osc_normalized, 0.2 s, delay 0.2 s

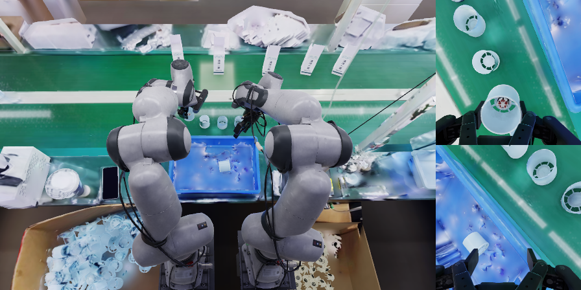R 517 -89 134, -25 34 -91, 64 -65 -42, 76. L 640 169 142, 4 0 -100, -91 42 -3, 56. Camera -107 46 1220, 46 -2 -89, -2 -100 1

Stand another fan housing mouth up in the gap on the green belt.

[-0.112, 0.018, 0.015, 0.073, -0.075, 0.130, -0.71, 0.011, 0.012, -0.176, -0.002, 0.000, 0.091, 0.65]
